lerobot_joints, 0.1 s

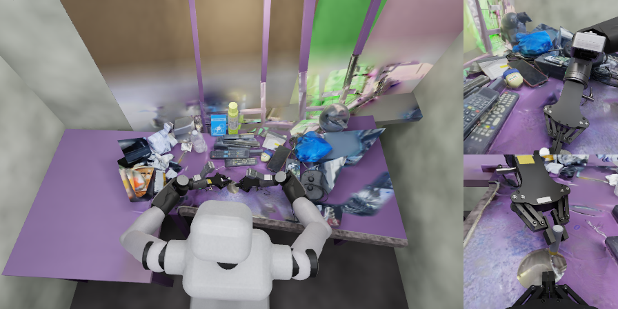R joints 37 29 -58 -54 25 -12 59, 445 -19 11, 3 88 -48, 100 -3 0, 0. L joints -21 37 46 -81 -31 6 -38, 455 27 54, 33 -85 -41, -92 -39 8, 13. Camera -127 -18 1342, 50 3 -87, 5 -100 0
{"right_j1.pos": 37.2, "right_j2.pos": 28.6, "right_j3.pos": -57.8, "right_j4.pos": -53.9, "right_j5.pos": 25.4, "right_j6.pos": -11.9, "right_j7.pos": 58.8, "right_grip.pos": 0, "left_j1.pos": -21.4, "left_j2.pos": 36.9, "left_j3.pos": 46.1, "left_j4.pos": -80.5, "left_j5.pos": -31.4, "left_j6.pos": 5.9, "left_j7.pos": -38.4, "left_grip.pos": 19}

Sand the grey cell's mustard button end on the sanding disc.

{"right_j1.pos": 37.2, "right_j2.pos": 28.6, "right_j3.pos": -57.8, "right_j4.pos": -53.9, "right_j5.pos": 25.4, "right_j6.pos": -11.9, "right_j7.pos": 58.8, "right_grip.pos": 0, "left_j1.pos": -22.5, "left_j2.pos": 34.8, "left_j3.pos": 46.4, "left_j4.pos": -76.9, "left_j5.pos": -31.5, "left_j6.pos": 4.6, "left_j7.pos": -39.6, "left_grip.pos": 0}
